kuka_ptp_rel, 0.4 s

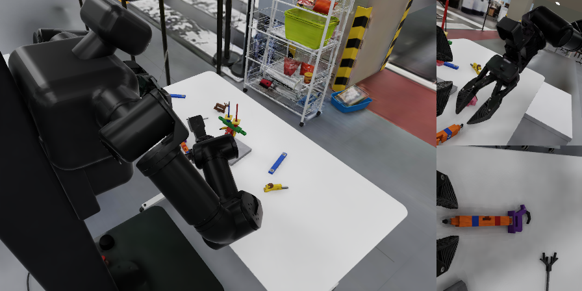R joints -25 -39 62 -123 -23 48 18, 299 65 38, 14 69 -71, 98 -20 0, 35. L joints 12 31 14 -95 7 -73 -82, 284 187 195, 17 -93 -33, -43 23 -87, 25. Camera -163 -689 924, 45 57 -69, 79 -61 1

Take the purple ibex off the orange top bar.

R: PTP_REL {A1 -0.47, A2 4.00, A3 2.05, A4 5.42, A5 1.93, A6 -1.91, A7 -0.24}
R: GRIP(34.3)
L: GRIP(24.4)
